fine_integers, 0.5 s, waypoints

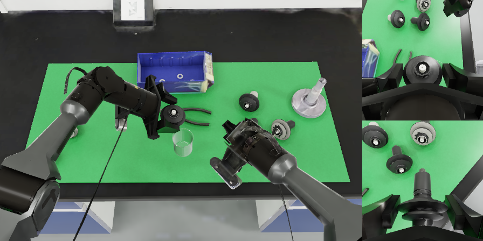R 324 -171 127, 31 -24 -92, -76 -65 -9, 65. L 405 25 169, 10 -67 -73, -99 -8 -7, 65. Camera -2 -5 849, 50 1 -87, 0 -100 -1
32398,-17061,12662,27124,-12830,6006,6473,40461,2522,16950,18622,-17688,7936,6507

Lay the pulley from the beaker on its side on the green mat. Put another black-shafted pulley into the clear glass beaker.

33125,-19067,11687,26359,-10972,6959,2412,39969,119,19686,17839,-16390,8317,2443
